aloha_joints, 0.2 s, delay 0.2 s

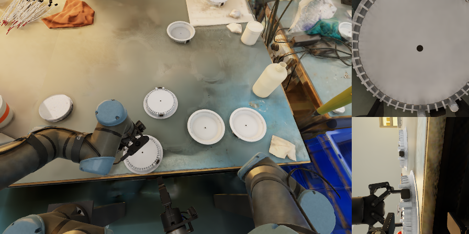R joints 40 -125 -132 -90 23 258, 134 48 7, 96 26 -11, -10 -3 -99, 68. L joints -106 -91 -142 -36 91 123, 299 161 16, 1 0 -100, -65 76 0, 87. Camera 82 22 731, 41 -8 -91, -8 -100 5
[-1.854, -1.580, -2.474, -0.628, 1.581, 2.148, 1.00, 0.692, -2.183, -2.307, -1.564, 0.405, 4.505, 0.78]

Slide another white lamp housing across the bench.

[-1.892, -1.555, -2.475, -0.653, 1.583, 2.112, 1.00, 0.692, -2.183, -2.307, -1.564, 0.405, 4.505, 0.78]
